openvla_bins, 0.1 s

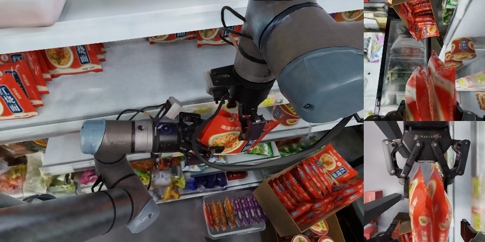R 134 3 493, 4 55 84, -15 -83 55, 88. L 93 42 532, 96 2 29, -14 -82 55, 66. Camera 511, -4 -55 -84

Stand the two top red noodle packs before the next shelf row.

129 127 127 128 126 129 255 128 128 128 128 128 128 79
